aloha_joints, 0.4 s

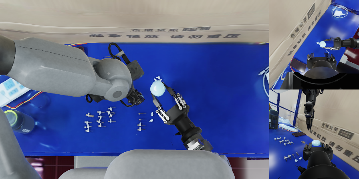R joints 73 -75 -154 113 -18 19 -14, 330 -74 90, 82 54 -21, 57 -74 35, 49. L joints -54 -71 105 -122 -130 27 -30, 321 2 157, 14 -22 -97, -83 -55 0, 63. Camera 109 2 1301, 18 0 -98, 1 -100 0
[-0.939, -1.231, 1.826, -2.127, -2.275, 0.474, -0.521, 0.71, 1.267, -1.316, -2.693, 1.970, -0.318, 0.336, -0.245, 0.55]

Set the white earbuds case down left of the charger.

[-1.003, -1.244, 1.873, -2.150, -2.284, 0.450, -0.472, 0.71, 1.231, -1.236, -2.525, 1.906, 0.010, 0.343, -0.327, 0.43]
